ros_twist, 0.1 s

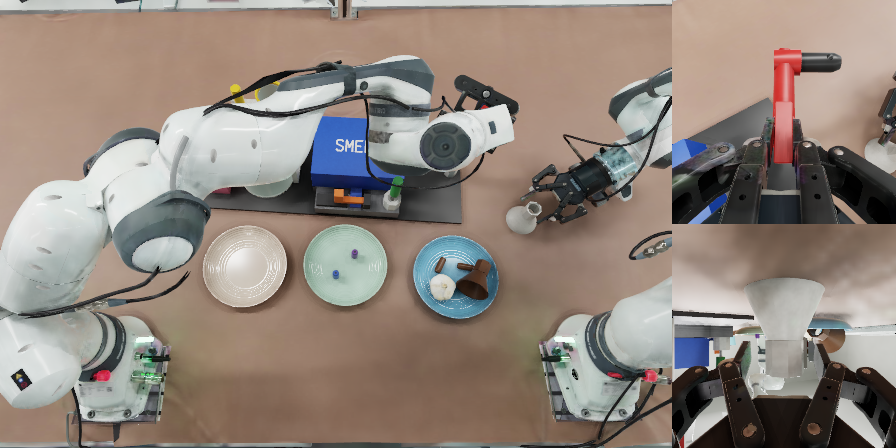R 308 -433 61, -39 82 -41, -91 -42 1, 61. L 428 -255 224, 55 -37 -75, -56 -83 0, 14. Camera -81 26 1034, 34 1 -94, 0 -100 -1

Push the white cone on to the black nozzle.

right_twist: {linear: {x: 0.000, y: 0.000, z: 0.000}, angular: {x: 0.00, y: 0.00, z: 0.00}}
right_gripper: {position: 0.061}
left_twist: {linear: {x: 0.000, y: 0.000, z: 0.000}, angular: {x: 0.00, y: 0.00, z: 0.00}}
left_gripper: {position: 0.000}
